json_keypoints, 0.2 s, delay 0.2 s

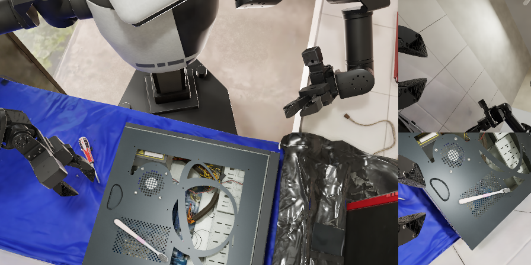R 382 -262 313, 36 22 -91, 52 -85 -1, 43. L 299 310 346, 49 -71 50, -26 -67 -69, 36. Camera 579 4 1202, -31 5 -95, 18 98 0
{"right": {"points": [339.4, -289.0, 421.2, 366.1, -235.3, 312.7, 398.8, -288.8, 312.3]}, "left": {"points": [240.4, 395.0, 285.9, 292.0, 291.0, 327.2, 306.5, 328.4, 365.7]}}

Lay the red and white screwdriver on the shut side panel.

{"right": {"points": [332.5, -292.0, 424.3, 359.3, -238.1, 315.6, 392.3, -292.8, 315.4]}, "left": {"points": [240.4, 395.0, 285.9, 291.9, 290.7, 326.8, 306.6, 328.6, 365.9]}}
